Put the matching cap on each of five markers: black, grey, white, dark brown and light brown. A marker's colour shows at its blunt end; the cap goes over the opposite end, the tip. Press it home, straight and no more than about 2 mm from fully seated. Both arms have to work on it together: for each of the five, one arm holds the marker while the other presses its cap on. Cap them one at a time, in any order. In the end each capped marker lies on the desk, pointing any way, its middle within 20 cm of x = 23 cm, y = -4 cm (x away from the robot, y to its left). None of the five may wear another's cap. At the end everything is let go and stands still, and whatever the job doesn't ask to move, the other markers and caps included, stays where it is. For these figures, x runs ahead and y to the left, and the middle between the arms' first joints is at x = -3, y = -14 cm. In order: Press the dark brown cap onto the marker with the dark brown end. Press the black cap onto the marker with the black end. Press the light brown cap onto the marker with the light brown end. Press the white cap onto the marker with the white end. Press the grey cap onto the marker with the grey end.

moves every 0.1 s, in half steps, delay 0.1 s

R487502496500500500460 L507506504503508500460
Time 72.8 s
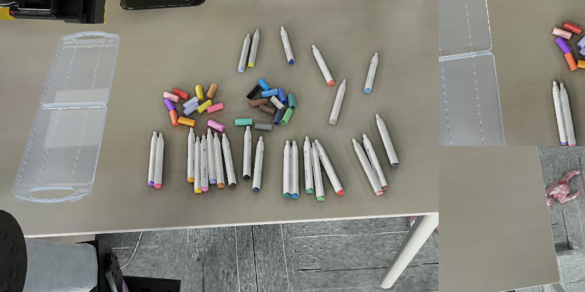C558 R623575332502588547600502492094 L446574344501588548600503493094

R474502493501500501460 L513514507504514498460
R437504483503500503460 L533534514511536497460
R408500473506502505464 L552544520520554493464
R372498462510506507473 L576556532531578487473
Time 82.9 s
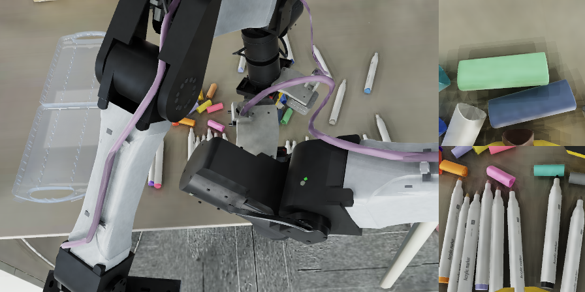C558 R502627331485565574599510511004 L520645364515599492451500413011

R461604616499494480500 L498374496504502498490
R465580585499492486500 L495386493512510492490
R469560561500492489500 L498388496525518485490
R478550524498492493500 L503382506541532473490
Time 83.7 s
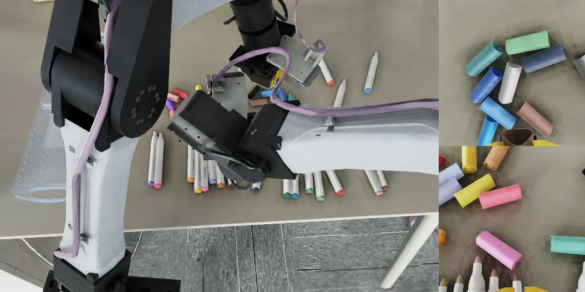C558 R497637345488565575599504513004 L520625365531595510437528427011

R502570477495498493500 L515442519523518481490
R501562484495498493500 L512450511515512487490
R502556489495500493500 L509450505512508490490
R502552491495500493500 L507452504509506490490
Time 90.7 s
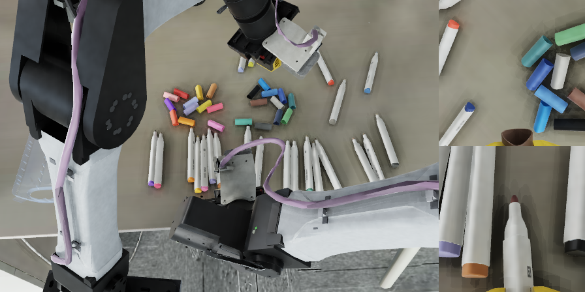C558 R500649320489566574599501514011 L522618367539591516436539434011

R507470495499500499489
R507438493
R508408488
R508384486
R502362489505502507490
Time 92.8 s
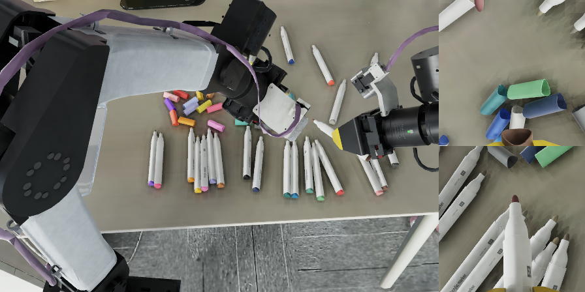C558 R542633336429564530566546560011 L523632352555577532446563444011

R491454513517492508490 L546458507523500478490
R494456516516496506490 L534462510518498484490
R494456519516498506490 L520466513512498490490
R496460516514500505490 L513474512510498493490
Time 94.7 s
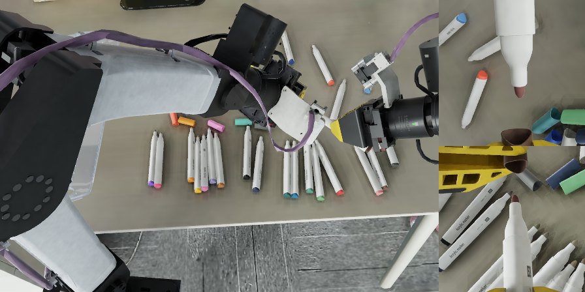C558 R541627337426559532563543565011 L529626352562568539452572450011

L497506494
L496510496
L496510496
L496510496
L496510496
L496510496
L496510496
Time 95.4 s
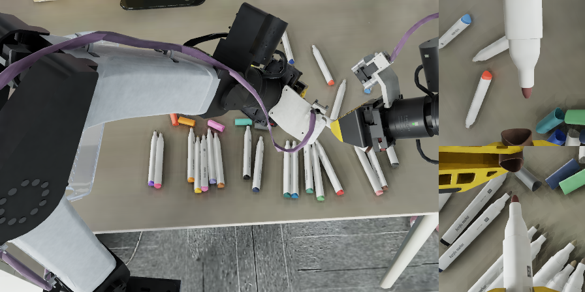C558 R541627337426559532563543564011 L529626352562568539452572450011

L497508497
L497506497
hold
hold
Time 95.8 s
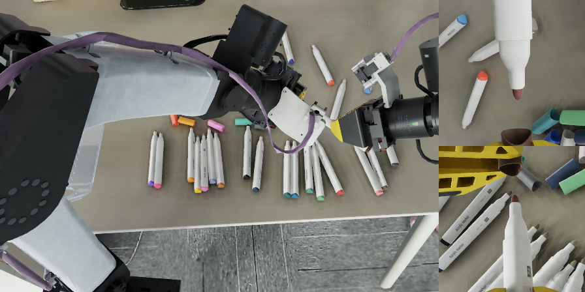C558 R541627337426559532563543564011 L528627351561569539451572450011

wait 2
L501502499
L504504498
L507504495
L510504493
L511502491
L510502493
L511502494
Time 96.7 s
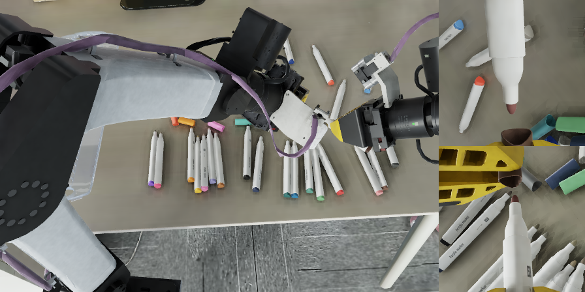C558 R541627337426559532563543564011 L530627350561569538451571450011

L511500494
L515500489
L519500485
L523500481
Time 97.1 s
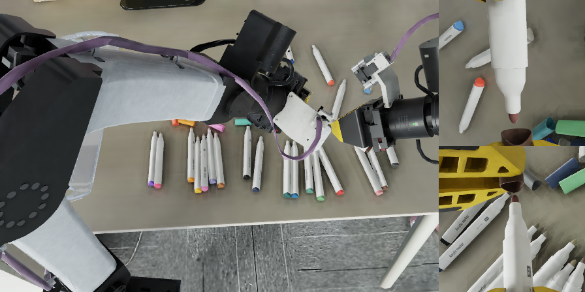C558 R541627337426559532563544564011 L531627349560569539451571450011

L523502478
L523502478
L523502478
L524502476
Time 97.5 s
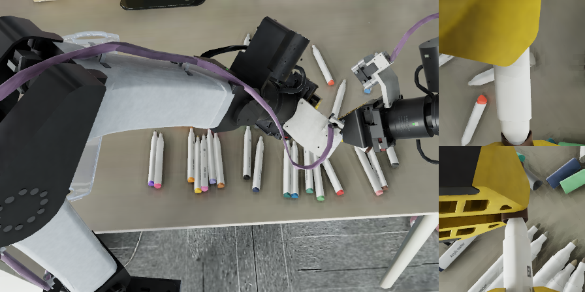C558 R541627337426559532563543565011 L535627345561569539451571449011

L524502476
L524500476
L527500476
R499498504 L526498478500506497490
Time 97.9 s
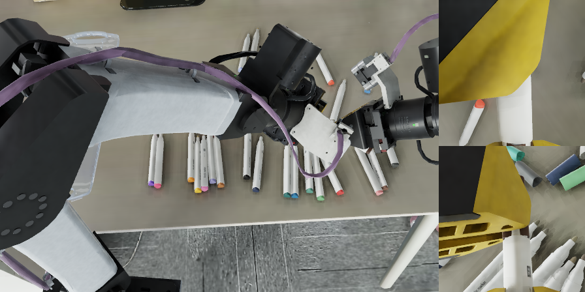C558 R542628337426560531563543565011 L535628344559570541452571448011

R499496504 L526498478498508496490
R499496504 L510496493498508496490
R499496504 L496496507498510496490
R499496504 L497496506498510496490
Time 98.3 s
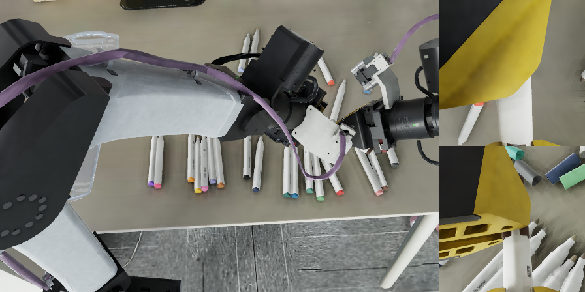C558 R541627337426560532563544564011 L535627344559570541452571449011

R499496504 L500498503498510496490
L503500497498506496490
L501500496497506497490
L501502496497504497490
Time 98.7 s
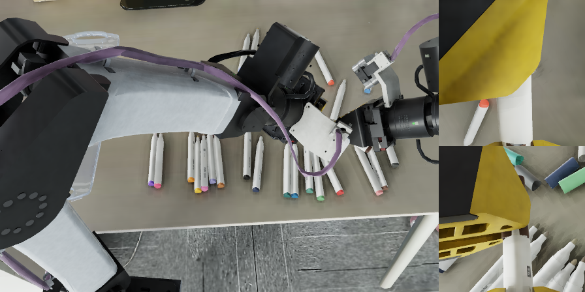C558 R541627337426559532563545563011 L535627345560569541452572450011

L501502496497504497490
L503502494
L503502494
L503502494
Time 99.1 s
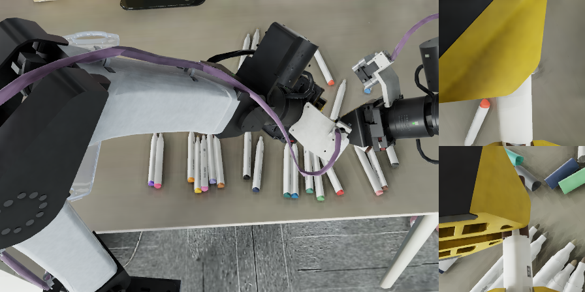C558 R541627338426559532563545563011 L535627345561568540452572450011

L501502496
L501502496
L501502496
L501502496
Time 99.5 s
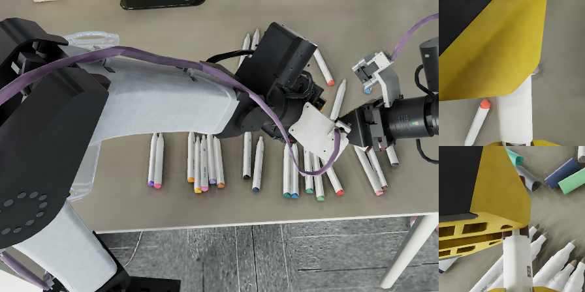C558 R541627338426559532563544564011 L535627345561568540452572450011

L501502496497502500514
R500502500 L501502496499502501513
L500500494499502501511
R501506496 L493494502
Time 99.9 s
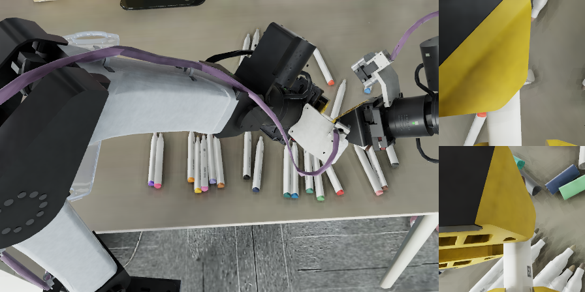C558 R541626338426559533562541566011 L536627343563569537452571449022

R501506496 L480480498504496504500
R501506496494502500490 L467468492504496504500
R503506497494502500490 L449466499502484507500
R501506499494504500490 L434470516498474511500
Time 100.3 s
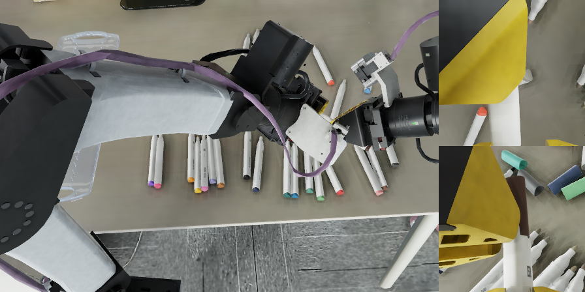C558 R541626338425558532562542567011 L532623341562569536452571448022

R502510504497508497490 L414486552491450519500
R500514511500512494490 L394500580483428525500
R499524534507526487490 L376502606476406529486
R495534550511538483490 L362504621470394530486
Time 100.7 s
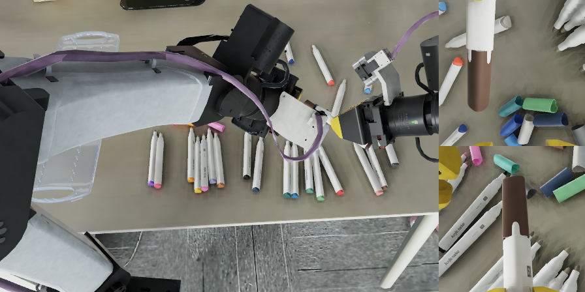C558 R541627340428559537566540563011 L520623349547577543462562431017

R492548574516556474490 L349518620462386530492
R497552595520570467490 L341528612455384529500
R503550609520580461490 L358526595450382525500
R511546613519584458490 L379524582447382519500
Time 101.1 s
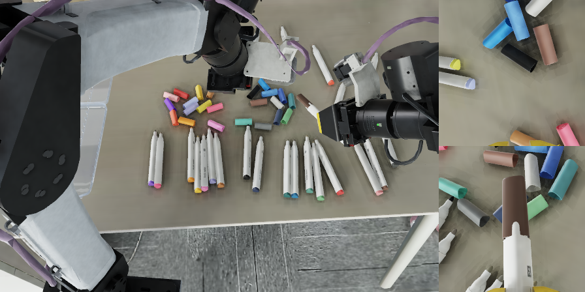C558 R536635353454565560587522543011 L498625371512592539508538408008

R521540598517578461490 L433522552447386511500
R529542575510568463490 L473524529446390505500
R537544542503552470490 L524522498449400502500
R535542521500536476490 L561520478453410501500
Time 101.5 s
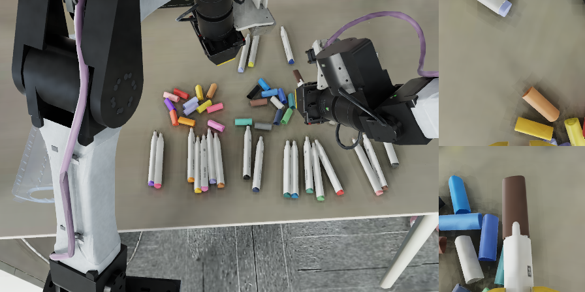C558 R536638366481565574598508517011 L498628381500598518555515418008

R533548503498522482490 L573518461460424499500
R524554495497514486490 L575516457467436500500
R515560492497508489490 L544522464475452504500
R510560493497506492490 L519528479483464506500
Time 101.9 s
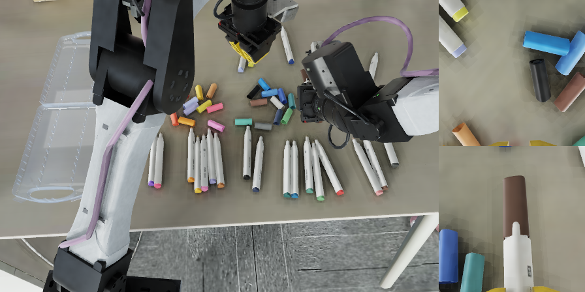C558 R538643367489565575599504511011 L512629377503600504575500434008

R508550491498504493490 L498540487489476509500
R509542490498504493490 L491548495495486512500
R511532488498502493490 L487550502498492511500
R512532487497502492490 L488546508502496510500
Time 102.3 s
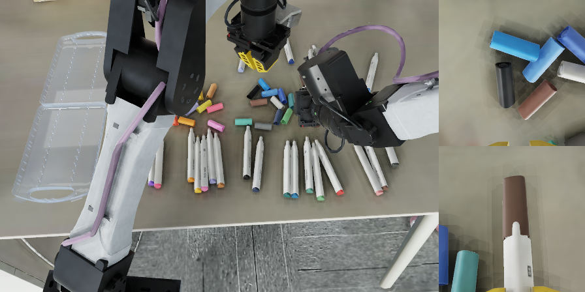C558 R538645367489564576599505511011 L512634374503600498580497440008

R514534485494502492514 L491530513505498510500
R515534484494502492508 L491522513505500510500
R515534484494502492506 L492512514506500508500
R514534485494502492500 L491512513505500510500
